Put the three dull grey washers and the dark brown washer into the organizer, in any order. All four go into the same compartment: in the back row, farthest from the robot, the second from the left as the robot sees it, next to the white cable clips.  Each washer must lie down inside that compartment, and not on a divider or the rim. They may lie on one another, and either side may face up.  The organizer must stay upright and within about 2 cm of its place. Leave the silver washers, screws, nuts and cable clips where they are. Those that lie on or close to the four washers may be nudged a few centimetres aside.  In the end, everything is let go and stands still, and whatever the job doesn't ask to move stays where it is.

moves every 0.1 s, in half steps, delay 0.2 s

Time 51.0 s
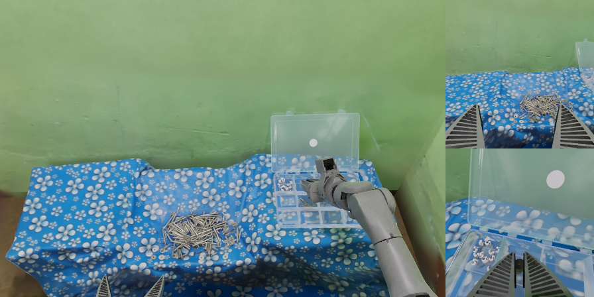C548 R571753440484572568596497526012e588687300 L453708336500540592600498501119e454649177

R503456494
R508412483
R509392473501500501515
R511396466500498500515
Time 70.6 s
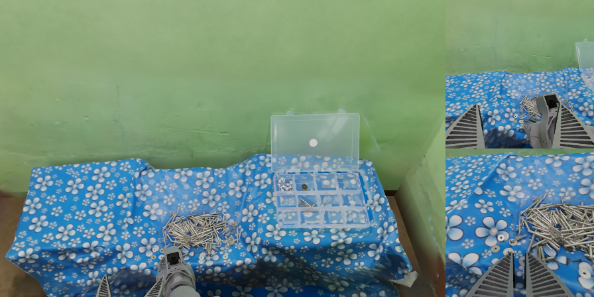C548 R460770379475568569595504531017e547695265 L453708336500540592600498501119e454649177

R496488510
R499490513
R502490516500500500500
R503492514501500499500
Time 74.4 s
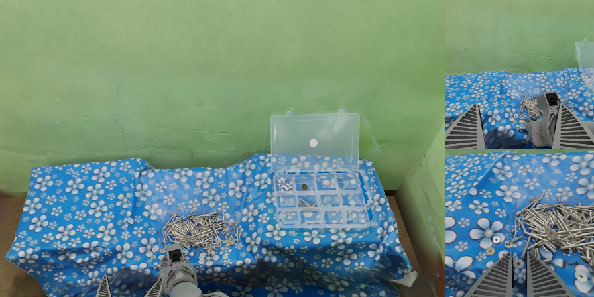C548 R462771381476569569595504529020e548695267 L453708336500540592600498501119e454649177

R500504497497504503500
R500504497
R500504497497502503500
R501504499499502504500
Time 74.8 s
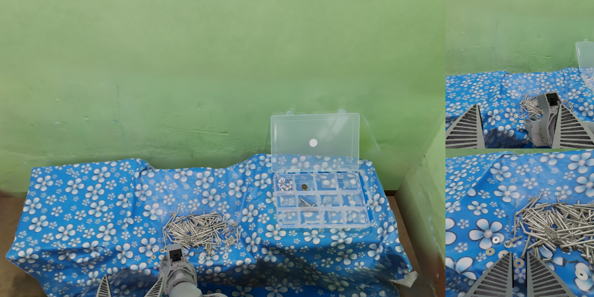C548 R462771381476569569596506528020e548695266 L453708336500540592600498501119e454649177

R500500500500500500500
R500500500500500500500
hold
hold
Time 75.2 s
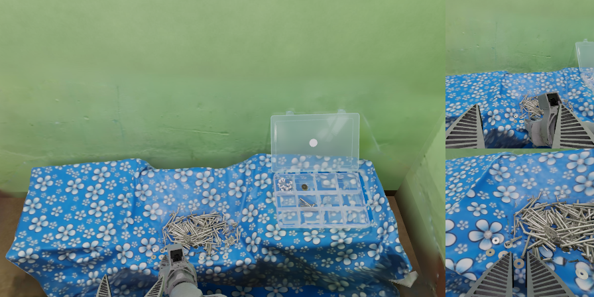C548 R462771381476568569596507527020e547695266 L453708336500540592600498501119e454649177

R500504497
R498506496
R500506497
R500506497
R498506496
R500506494
R500506494
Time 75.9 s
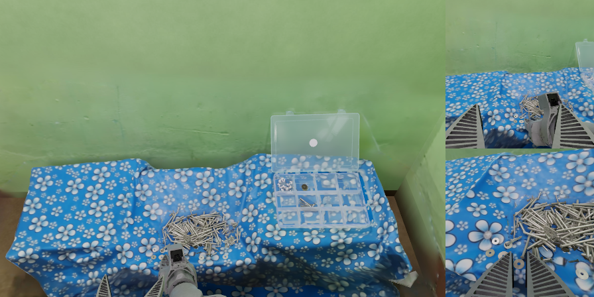C548 R462771381476568569596508526020e547695266 L453708336500540592600498501119e454649177

R500506494
R500506494
R500506494
R500506494499498499487
R500506494499498499487
R500506494
R498504496
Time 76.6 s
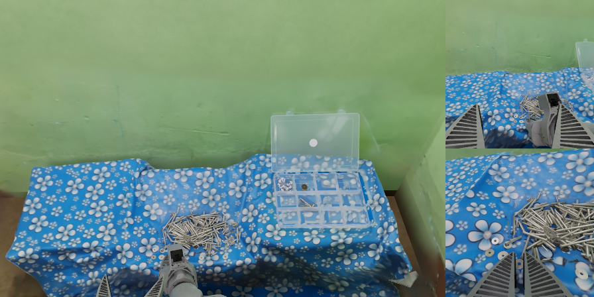C548 R462771381476568569596507526012e547695266 L453708336500540592600498501119e454649177

R498504496
R498506496499498499505
R498506496
R500504494
R500504494
R498506496
R498506496
R498504496
R498500493
R501496490
R513460493
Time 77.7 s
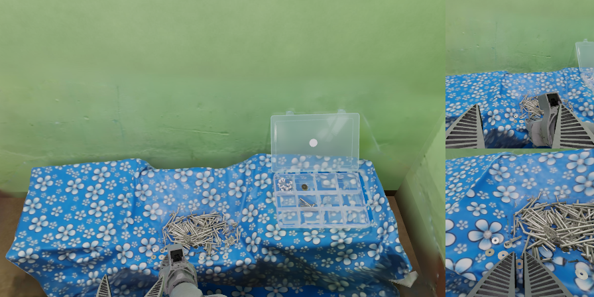C548 R462771381476568569596507527011e548695266 L453708336500540592600498501119e454649177

R524426501
R541432517
R554456521
R554470521500502497500e514506494
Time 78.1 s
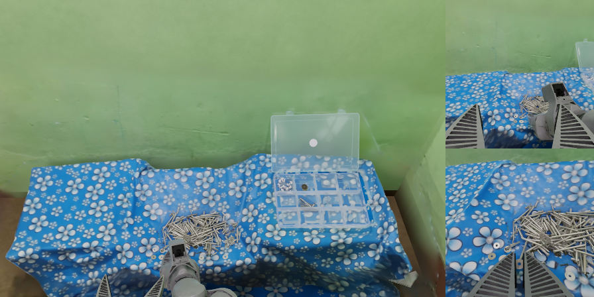C548 R465762381475569568596507528011e550696265 L453708336500540592600498501119e454649177

R554476524e508504494
R554476524
R554480524503500497500
R556482526
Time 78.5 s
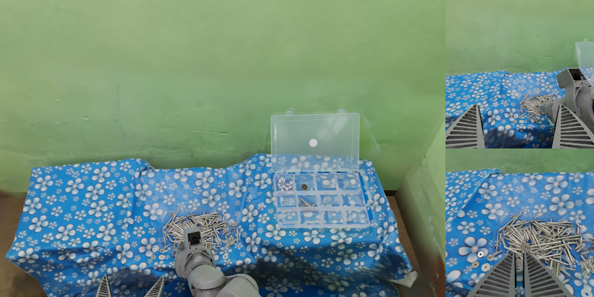C548 R476755385477569568596506527011e554698265 L453708336500540592600498501119e454649177

R560480527
R556478526500500497500e509502505
R554476527e504500507
R554476527
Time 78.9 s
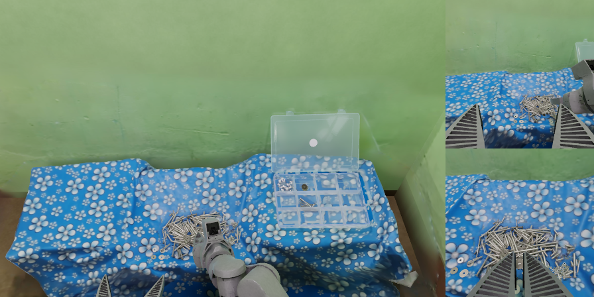C548 R489752391478569569596504527011e559699267 L453708336500540592600498501119e454649177

R553478526
R554478527500498497500
R559474531
R554476530
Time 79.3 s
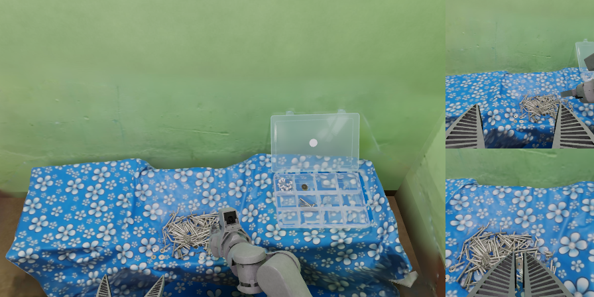C548 R500748396479570568596503527011e562699269 L453708336500540592600498501119e454649177

R553478528
R559476531501500499500
R556476528
R554480530500500497500
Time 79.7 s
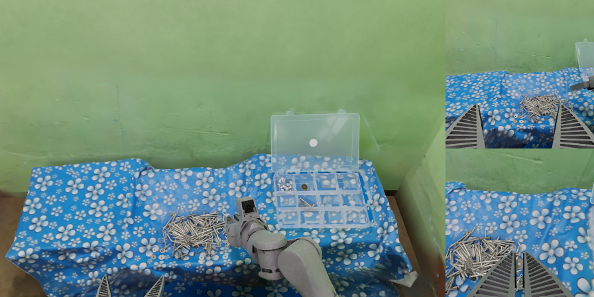C548 R511744401479570568596503527011e568699274 L453708336500540592600498501119e454649177

R559482534e549492538
R555482536e553490537
R569488544
R565490542503502497500
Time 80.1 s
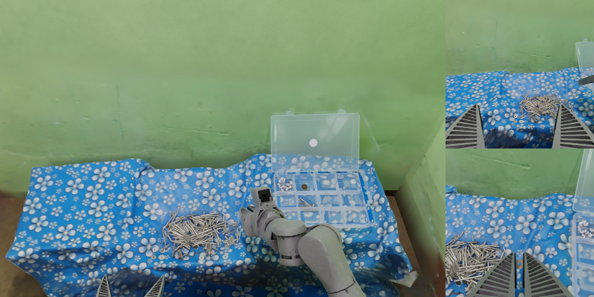C548 R522741406479571568596502528011e574698280 L453708336500540592600498501119e454649177

R557492538
R556492540e552482533
R562492542500500497500e557478535
R563492544
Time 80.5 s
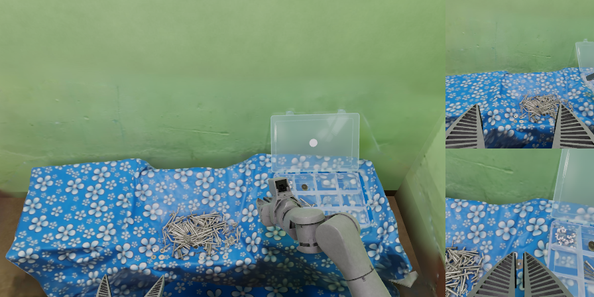C548 R533740414481570568596500527011e583696285 L453708336500540592600498501119e454649177

R558492541
R559494542
R560494541
R563490544503502497500
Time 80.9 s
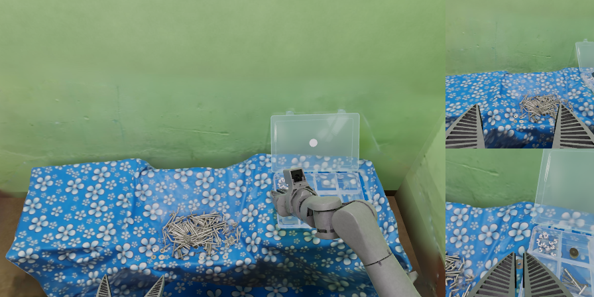C548 R544740421481571568596499528011e592692291 L453708336500540592600498501119e454649177

R568490545
R562492542501502496500e536470526
R562496542e535470527
R563492547
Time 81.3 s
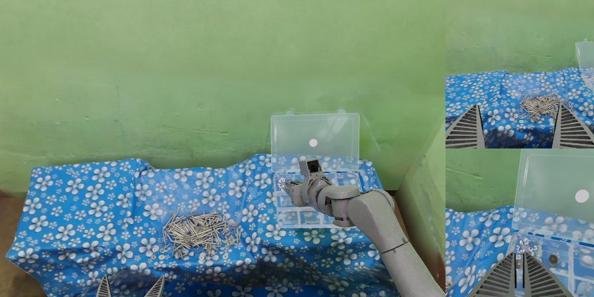C548 R554739427481571568596499527011e597688294 L453708336500540592600498501119e454649177

R560492544
R548516543501502496500
R534542543
R521534533
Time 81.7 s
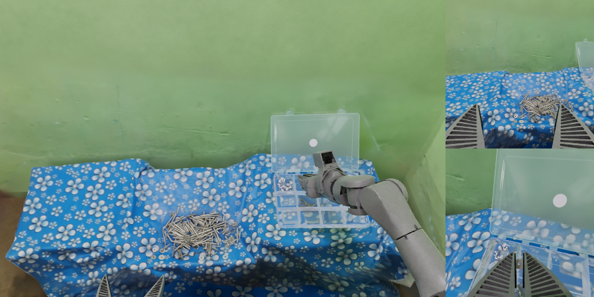C548 R567741436483572568596498527011e603682300 L453708336500540592600498501119e454649177

R508526524
R498532517
R495528514
R495518514
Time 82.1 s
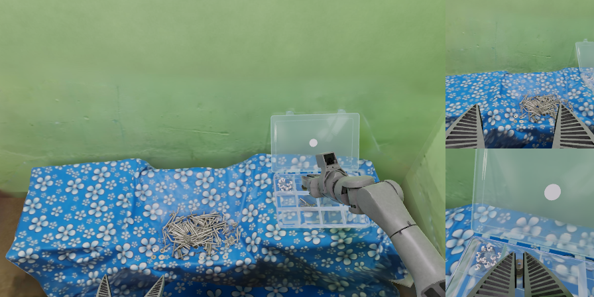C548 R571749441484572568596496526011e601681302 L453708336500540592600498501119e454649177

R496508510503500500514
R497502506503500500509
R503458491
R505418477
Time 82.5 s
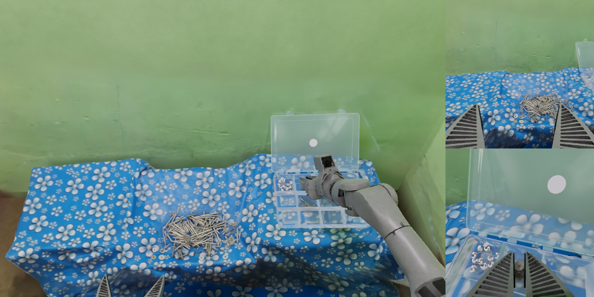C548 R570752443484571568596497526018e600681303 L453708336500540592600498501119e454649177

R509398470500498500516
R512402462499498499516
R509444476499500499508
R501488490
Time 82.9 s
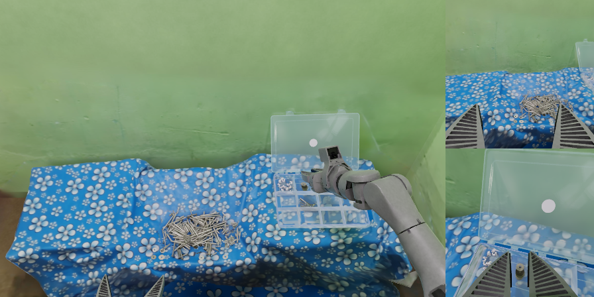C548 R571736438484571569596497526030e604680301 L453708336500540592600498501119e454649177

R498502496
hold
hold
hold
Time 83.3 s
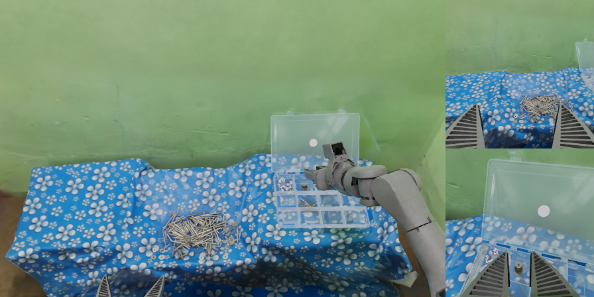C548 R572732436484572568596496526034e606680301 L453708336500540592600498501119e454649177

hold
hold
hold
hold
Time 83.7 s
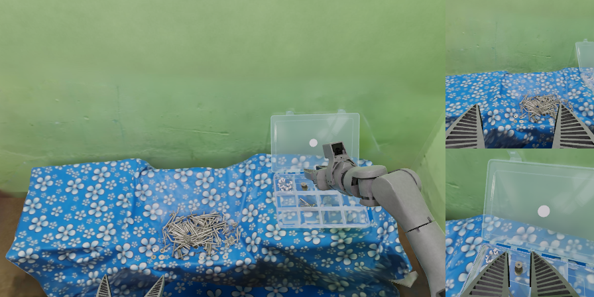C548 R572732436484571568596496526034e606680301 L453708336500540592600498501119e454649177

hold
hold
hold
hold
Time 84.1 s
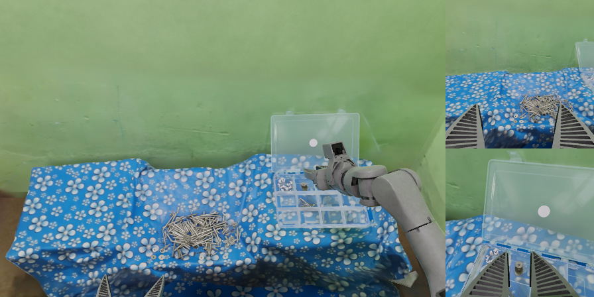C548 R572732436484571568596496526034e606680301 L453708336500540592600498501119e454649177

hold
hold
hold
hold
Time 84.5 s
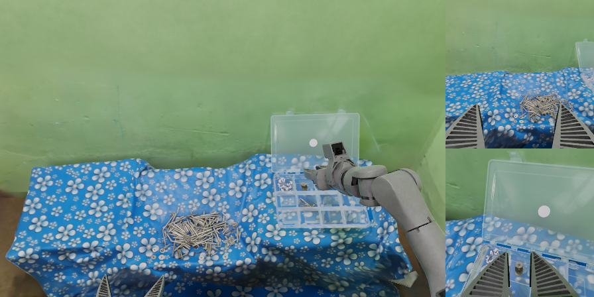C548 R572732436484571568596496526034e606680301 L453708336500540592600498501119e454649177

done
